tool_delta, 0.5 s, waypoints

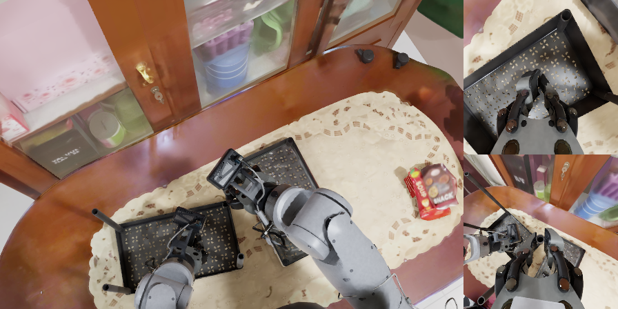R -13 959 250, -66 58 47, 57 -1 82, 14. L -86 1202 158, 18 80 58, 95 1 -31, 0. Camera 1222, 0 96 30, 100 0 0

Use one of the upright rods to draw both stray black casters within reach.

R479615477492482455486 L482502503500496500500
